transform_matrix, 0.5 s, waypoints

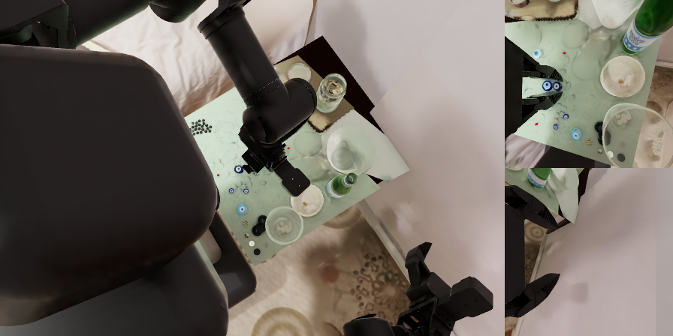R 469 -337 159, 78 22 -59, 27 -96 0, 94. L 260 58 15, 0 1 -100, -98 -19 0, 23. Camera 137 -102 986, 10 17 -98, 85 -52 0
right matrix: 0.566 0.270 0.779 0.469 0.156 -0.963 0.220 -0.337 0.810 -0.002 -0.587 0.159; gripper: 0.094
left matrix: 0.185 -0.983 0.003 0.260 -0.983 -0.185 0.005 0.058 -0.004 -0.004 -1.000 0.015; gripper: 0.023

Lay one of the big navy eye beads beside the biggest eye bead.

left matrix: 0.185 -0.983 0.003 0.261 -0.983 -0.185 0.005 0.059 -0.004 -0.004 -1.000 0.015; gripper: 0.034
